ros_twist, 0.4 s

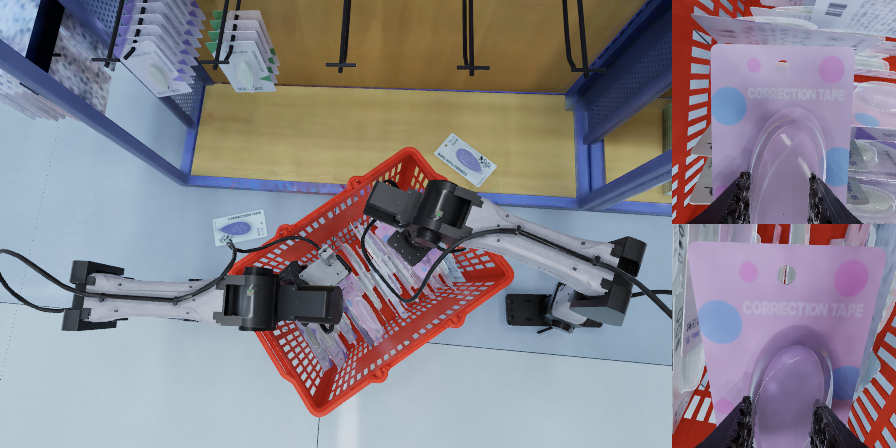R 121 -76 194, -3 5 -100, 72 -69 -6, 29. L 34 109 189, 20 -23 -95, -75 -66 0, 29. Camera -6 2 978, 20 9 -97, 2 -100 -9

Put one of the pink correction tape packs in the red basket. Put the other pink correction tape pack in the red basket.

right_twist: {linear: {x: -0.001, y: 0.008, z: -0.088}, angular: {x: -0.05, y: 0.01, z: 0.06}}
right_gripper: {position: 0.000}
left_twist: {linear: {x: -0.007, y: 0.001, z: -0.085}, angular: {x: 0.01, y: 0.00, z: 0.00}}
left_gripper: {position: 0.000}
